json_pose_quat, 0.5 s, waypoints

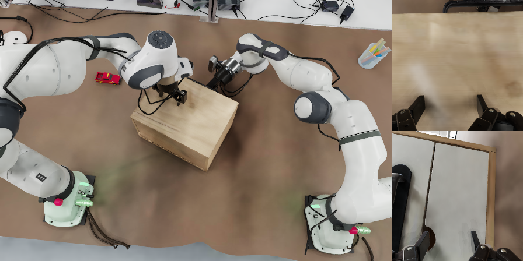R 444 25 74, -74 66 -15, 22 2 -98, 63. L 349 141 211, 2 0 -100, -39 -92 0, 76. Camera -174 1 1164, 39 3 -92, 9 -100 1
{"right": {"position": [0.444, 0.025, 0.074], "rotation": [0.613, -0.665, -0.367, 0.218], "gripper": 0.063}, "left": {"position": [0.349, 0.141, 0.211], "rotation": [0.001, -0.980, 0.197, -0.008], "gripper": 0.076}}

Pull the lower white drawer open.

{"right": {"position": [0.429, 0.030, 0.074], "rotation": [0.614, -0.666, -0.364, 0.216], "gripper": 0.065}, "left": {"position": [0.349, 0.139, 0.189], "rotation": [0.001, -0.981, 0.194, -0.001]}}
